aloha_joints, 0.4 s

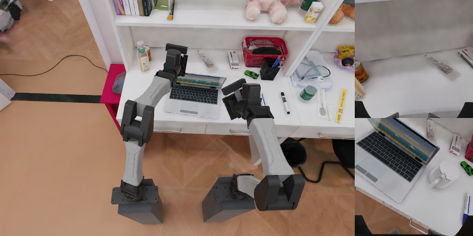R joints 0 67 60 -38 -6 -25, 314 -227 195, 71 10 -70, 36 -90 24, 46. L joints -22 120 101 -5 -7 -1, 573 20 201, 89 -22 -40, -26 -97 -4, 46. Camera -170 47 959, 51 -2 -86, -3 -100 0
[-0.376, 2.095, 1.764, -0.086, -0.120, -0.011, 0.62, -0.006, 1.171, 1.053, -0.663, -0.099, -0.444, 0.62]

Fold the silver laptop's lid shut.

[-0.393, 2.009, 1.575, -0.155, -0.050, 0.264, 0.62, -0.022, 1.128, 0.933, -0.644, -0.153, -0.653, 0.62]
